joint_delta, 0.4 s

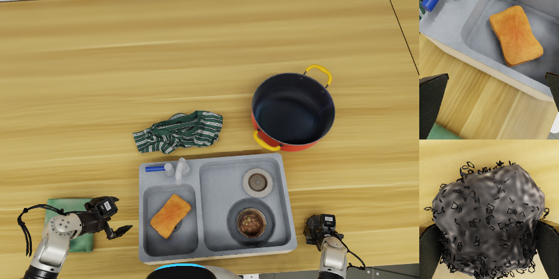R joints 20 -42 -17 6 33 47 17, 179 -369 15, 48 -9 -87, -17 -99 0, 67. L joints 20 82 18 -29 -47 38 -53, 220 188 194, 32 -58 -75, -87 -49 1, 78. Camera 30 -37 1081, 40 -1 -92, -5 -100 -1

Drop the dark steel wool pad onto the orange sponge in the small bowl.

R493499505499500504500456 L500500500500500500500502
